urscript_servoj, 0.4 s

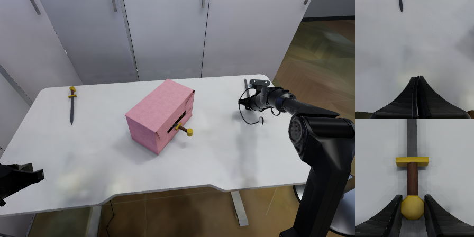R joints -10 123 -87 -2 22 6, 540 -378 24, 59 -14 -80, -23 -97 0, 22. L joints 43 40 -44 -31 65 39, 196 324 215, 70 9 -71, 12 -99 0, 0. Camera -15 -10 607, 65 -5 -76, -7 -100 0
servoj([-0.1680, 2.1418, -1.5241, -0.0312, 0.3857, 0.0966]) # right
rq_move(199) # right
servoj([0.7586, 0.6925, -0.7730, -0.5363, 1.1331, 0.6776]) # left
rq_move(255) # left

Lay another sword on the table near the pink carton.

servoj([-0.2505, 1.8960, -1.4377, 0.0964, 0.5218, -0.1790]) # right
rq_move(255) # right
